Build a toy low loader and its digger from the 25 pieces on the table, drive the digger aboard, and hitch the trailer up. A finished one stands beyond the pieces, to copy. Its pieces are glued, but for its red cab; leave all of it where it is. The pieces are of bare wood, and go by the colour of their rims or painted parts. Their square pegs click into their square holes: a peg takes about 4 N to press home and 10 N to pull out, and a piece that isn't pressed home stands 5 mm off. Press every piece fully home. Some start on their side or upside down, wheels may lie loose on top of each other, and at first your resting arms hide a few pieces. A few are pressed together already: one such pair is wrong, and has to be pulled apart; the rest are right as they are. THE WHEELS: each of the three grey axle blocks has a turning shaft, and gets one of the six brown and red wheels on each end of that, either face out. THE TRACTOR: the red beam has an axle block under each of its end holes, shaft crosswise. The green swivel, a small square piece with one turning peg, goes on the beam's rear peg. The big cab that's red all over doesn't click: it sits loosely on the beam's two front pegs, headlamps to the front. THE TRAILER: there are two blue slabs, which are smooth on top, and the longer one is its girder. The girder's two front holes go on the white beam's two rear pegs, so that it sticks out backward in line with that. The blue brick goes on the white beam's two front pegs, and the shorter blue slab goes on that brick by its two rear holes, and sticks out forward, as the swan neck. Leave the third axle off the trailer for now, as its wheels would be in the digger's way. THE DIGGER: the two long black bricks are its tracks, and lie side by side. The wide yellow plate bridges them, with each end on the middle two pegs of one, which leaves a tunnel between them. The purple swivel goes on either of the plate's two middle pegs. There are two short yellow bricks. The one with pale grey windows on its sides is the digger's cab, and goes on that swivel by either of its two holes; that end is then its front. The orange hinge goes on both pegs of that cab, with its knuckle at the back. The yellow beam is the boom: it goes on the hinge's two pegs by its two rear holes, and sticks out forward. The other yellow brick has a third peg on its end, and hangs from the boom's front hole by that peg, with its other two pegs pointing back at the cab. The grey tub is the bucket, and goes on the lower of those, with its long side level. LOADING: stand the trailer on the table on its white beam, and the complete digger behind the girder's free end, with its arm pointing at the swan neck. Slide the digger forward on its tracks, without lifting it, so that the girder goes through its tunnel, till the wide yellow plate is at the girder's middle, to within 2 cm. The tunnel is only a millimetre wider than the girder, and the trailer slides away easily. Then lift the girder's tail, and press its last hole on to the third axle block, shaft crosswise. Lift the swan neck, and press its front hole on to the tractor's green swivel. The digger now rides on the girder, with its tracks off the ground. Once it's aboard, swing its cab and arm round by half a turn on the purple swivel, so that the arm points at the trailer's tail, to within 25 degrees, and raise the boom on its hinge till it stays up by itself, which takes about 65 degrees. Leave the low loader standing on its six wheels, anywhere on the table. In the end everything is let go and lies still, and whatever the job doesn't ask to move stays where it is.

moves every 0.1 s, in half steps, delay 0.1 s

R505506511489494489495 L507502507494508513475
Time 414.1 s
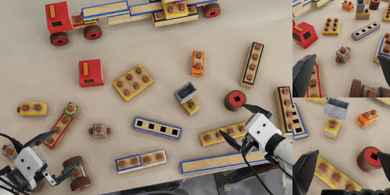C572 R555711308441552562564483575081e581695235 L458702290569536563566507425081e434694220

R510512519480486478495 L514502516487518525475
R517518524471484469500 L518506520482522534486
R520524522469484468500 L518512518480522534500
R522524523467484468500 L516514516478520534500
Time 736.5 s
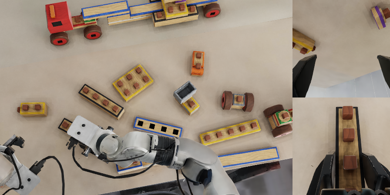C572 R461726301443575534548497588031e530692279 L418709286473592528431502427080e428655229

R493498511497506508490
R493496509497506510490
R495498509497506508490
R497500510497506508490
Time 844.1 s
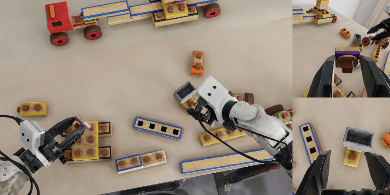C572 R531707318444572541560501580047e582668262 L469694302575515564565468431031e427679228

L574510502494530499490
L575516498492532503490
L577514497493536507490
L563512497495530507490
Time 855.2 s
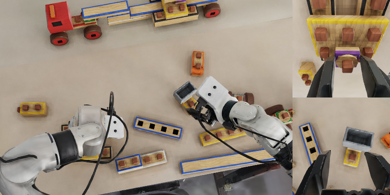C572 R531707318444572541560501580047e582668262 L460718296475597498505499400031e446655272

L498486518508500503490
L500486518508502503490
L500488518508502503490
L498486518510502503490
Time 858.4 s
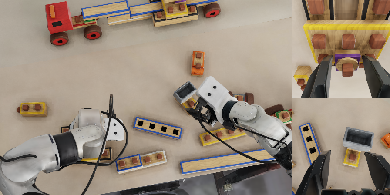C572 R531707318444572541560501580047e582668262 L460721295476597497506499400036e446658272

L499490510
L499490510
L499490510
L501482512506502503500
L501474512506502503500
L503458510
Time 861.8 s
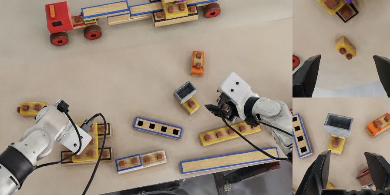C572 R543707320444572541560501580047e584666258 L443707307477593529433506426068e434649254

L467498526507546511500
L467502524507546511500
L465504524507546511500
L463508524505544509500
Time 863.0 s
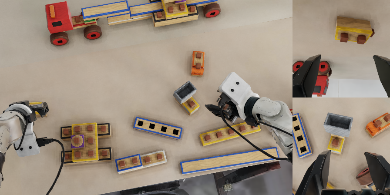C572 R543707320444572541560501580047e584666258 L429715317495588547401502487068e432653254

L486510513504512504500
L485510510504510504500
L487510511504508504500
L485510510504508504500
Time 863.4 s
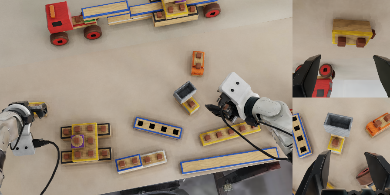C572 R543707320444572541560501580047e584666258 L428718318498588548400501494068e432654255

L487506509504508504500
L489502507504506504500
L493498505
L493496505
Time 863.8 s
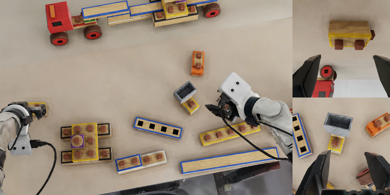C572 R543707320444572541560501580047e584666258 L427719319499587549400500498068e433655256

L494496503
L494496503
L494496503
L494496503
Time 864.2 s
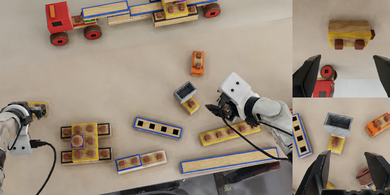C572 R543707320444572541560501580047e584666258 L427719318499587549400500498068e433655256

L494496503
L494496503
L494496503
L494496503
L495496506
L498498504
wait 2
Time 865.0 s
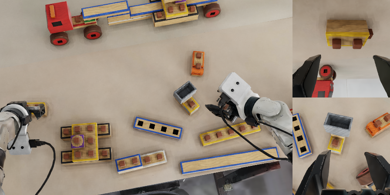C572 R543707320444572541560501580047e584666258 L426719319498587550400499498068e433655256

hold
L498504502500502498500
L498510502500504496500
L496510500
L498506500
hold
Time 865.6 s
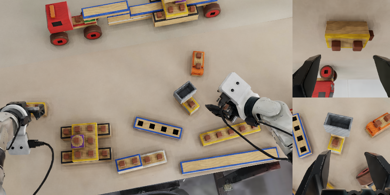C572 R543707320444572541560501580047e584666258 L426720319500587550400501500068e433656257

hold
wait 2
L498506498
L498508498
L498512500
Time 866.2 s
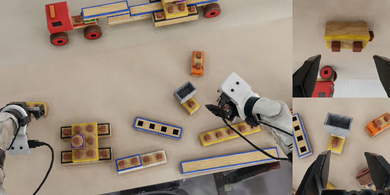C572 R543707320444572541560501580047e584666258 L426721319500587550400501499068e433656257

L500512504
L499512506
L499512506
L500510504
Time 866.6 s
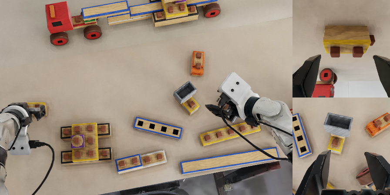C572 R543707320444572541560501580047e584666258 L426723319500587550400500500068e433658258

L500508504
L500502502500500500460
L500500502500500500460
L500500500500500498460
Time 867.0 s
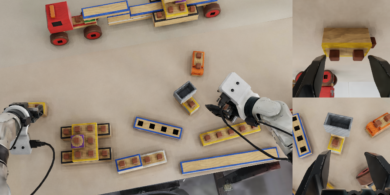C572 R543707320444572541560501580047e584666258 L426724320500587550400500500045e433658259

L500500500500500500460
L500500500500500500460
L500500500500500500460
L500492500
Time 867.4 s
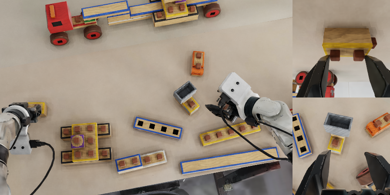C572 R543707320444572541560501580047e584666258 L426724320500587550400500500045e433657258

L500484500
L500458500
L500438498
L502456496
L503486492
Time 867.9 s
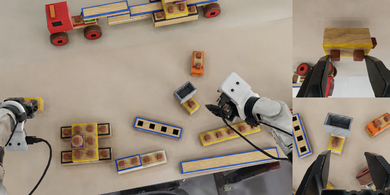C572 R543707320444572541560501580047e584666258 L425715321500586551400500500045e433655257

L503502494
hold
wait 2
L528488501500488500490
L556474504500476500490
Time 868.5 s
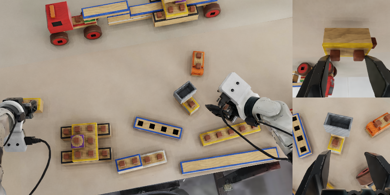C572 R543707320444572541560501580047e584666258 L426715320498587549400499498045e433653257

L568470504500474496490
L578476505498472496490
L582482505498468496490
L572484506500472496490
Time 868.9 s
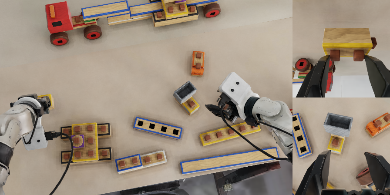C572 R543707320444572541560501580047e584666258 L437711321489587548402498481045e435651258

L572486506502470496490
L576488507502468498490
L570490508502472496490
L568492506502470496490
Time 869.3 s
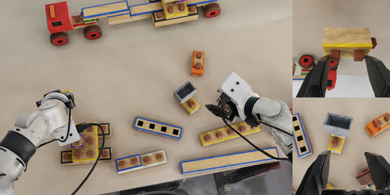C572 R543707320444572541560501580047e584666258 L450710322481587546406498465045e439651263

L572492506502464496490
L566494503500470496490
L562494503500466496490
L566496505500464498490
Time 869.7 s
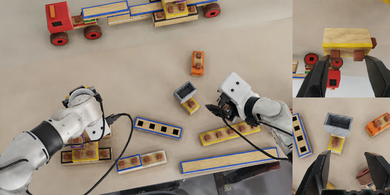C572 R543707320444572541560501580047e584666258 L461709322473587542414497449045e446651270

L562498507502470496490
L554496506502466498490
L562500507502462498490
L560500507502468496490
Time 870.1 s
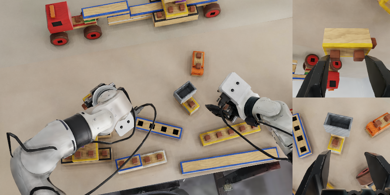C572 R543707320444572541560501580047e584666258 L475711323466587537423497436045e458654277

L549510508502466496490
L547518507502466498490
L554524506502470498490
L527510507502476498490
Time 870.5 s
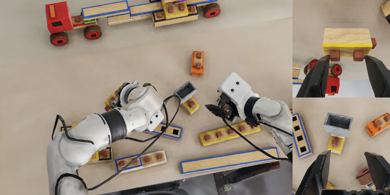C572 R543707320444572541560501580047e584666258 L485715323461587531435497424045e470658281

L513512508502482498490
L511518505502486498490
L511522505502488498490
L503518506502490500490e522506499
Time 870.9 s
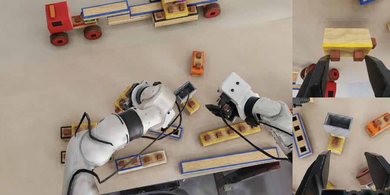C572 R543707320444572541560501580047e584666258 L489719323459587528441498419045e477662281

L497514506502494500490e516500498
L494512503
L494510503
L496508504
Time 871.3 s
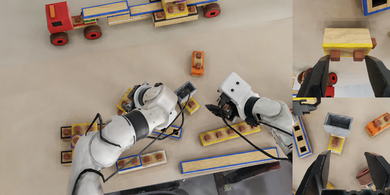C572 R543707320444572541560501580047e584666258 L489722323459587527442498418045e480664281

L496508504
L496508504
L496508504
L493502505
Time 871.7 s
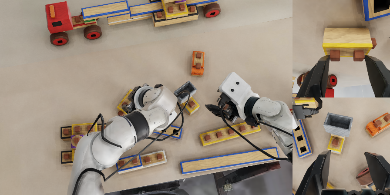C572 R543707320444572541560501580047e584666258 L489724323459587526443498418045e480665281

L493500505
L494500503
L494500503
L494500503
L494498503
L494500503
L496500502
L496498502
L496498502
L496500502
L496500502
L496498502
L498500502
L500500500
L500500500500500500518
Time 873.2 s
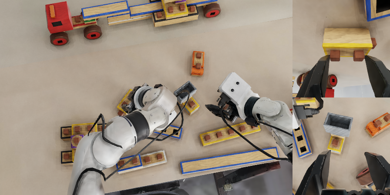C572 R543707320444572541560501580047e584666258 L489724324459587527443499418045e480665281

L498500500500500500518
L500500500500500500515
hold
hold
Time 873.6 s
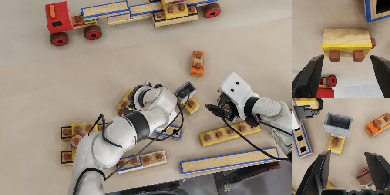C572 R543707320444572541560501580047e584666258 L489724323459587527443498418061e480665281

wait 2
L502490500
L504480498
L507468495
L509460491
L507474491
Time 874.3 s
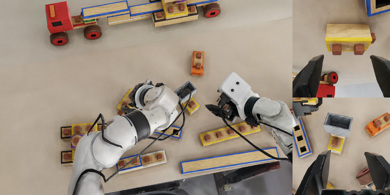C572 R543707320444572541560501580047e584666258 L490719324459587528443499418061e480663281

L505488494
L502498496
hold
hold
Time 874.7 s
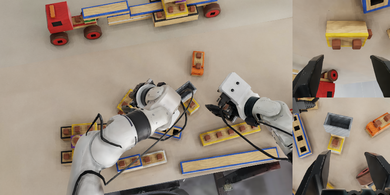C572 R543707320444572541560501580047e584666258 L491718323459587527443499418061e479661281

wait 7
R488518501500510500509 L476490485
R472534501498522500509 L451482470
R462544498496526502505 L444480459
R458548495496528502500 L449486454498506500500
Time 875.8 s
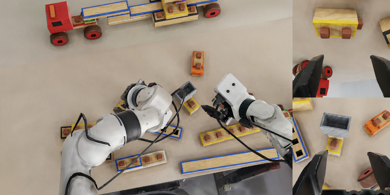C572 R540711321449572547568500573055e584669259 L483715319459587527445499417061e472656280

R460548495496528502500 L447484456
R462544494496526502500 L448486458
R476530495498518500500 L469494470498506502500
R489516495498508500500 L475496475
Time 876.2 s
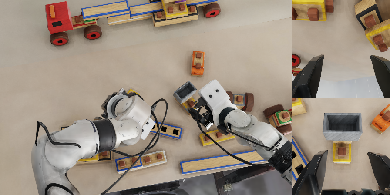C572 R534718321457572554579501562055e582674262 L474711313459587527444499417061e462651278

R495508493 L476494479
R493506493 L474492481e478480485
R493504493 L479496486
R493504495 L482500484
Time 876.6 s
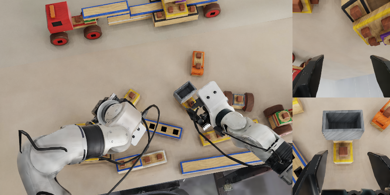C572 R534719321458572555580500561055e582675262 L469709310459587528443500418061e458648276

R493504493 L483504486
R493504495 L487502486
R493504495 L489500489
R494504495 L489498491
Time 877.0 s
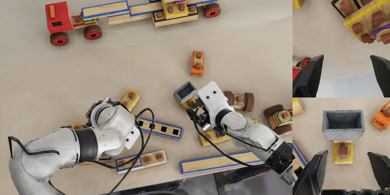C572 R534719321458572555579501561055e582675262 L466708308459587527444499417061e455647274

R494502495 L491500493
R494502495 L494502495
R494502495 L500504496
R494502495 L500504498
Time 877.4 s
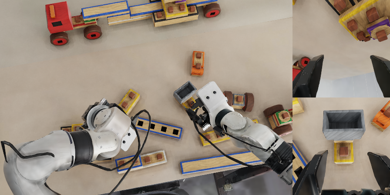C572 R534719321458572555579501561055e582675262 L465708307459587527444499417061e454646273

R494502495
R494502495
R496502496
R498502498
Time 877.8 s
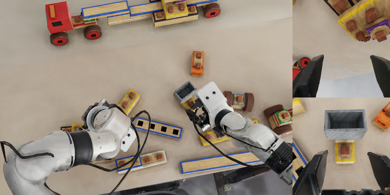C572 R533719321457572554579501561055e582675262 L465708307459587527444499417061e454646273

hold
hold
hold
R491520509502500500500
R482538516504502500500
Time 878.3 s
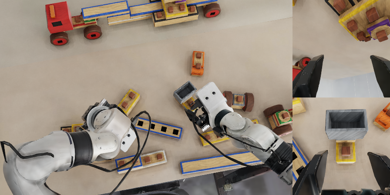C572 R533720320456572554579502562055e581677263 L465708307459587527443499418061e454646273

R485544522
R495538524504502496500
R500526518
R500516514
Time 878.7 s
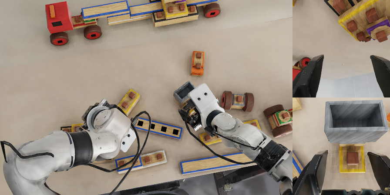C572 R530727323457572554579501561055e579682264 L465708307459587527443499418061e454646273

R499502510504500500460
R499498508504500500460
R499494506504500500460
R500496504502500500470
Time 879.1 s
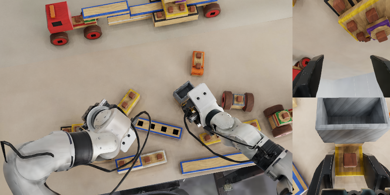C572 R530728324457572555580501561031e578683265 L465708307459587527443499418061e454646273

R500496502502500500470
R500496502502500500470
R500488502
R498480502
R498454502
R499430506
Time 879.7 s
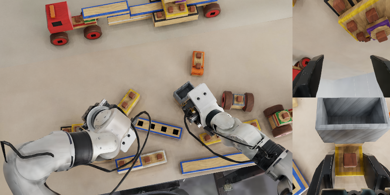C572 R530726323458572555579501561031e578682265 L465708307459587527443499418061e454646273

R497444506
R496472502
R498490502
R498490504
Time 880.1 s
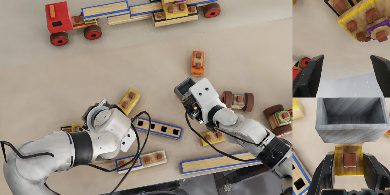C572 R530720324457572555579501561031e579678265 L465708307459587527443499418061e454646273

R499490506
R499490506
R500490504
R499490506
R499490506
R501490506
R499490506
R501490506
R501490506
R496482502508484499490 L514492500500516504509
R494476497512470497490 L526486499499532506509
R493470495519460496490 L536480498501542510505
R489470493519456496490 L537482496501544510500
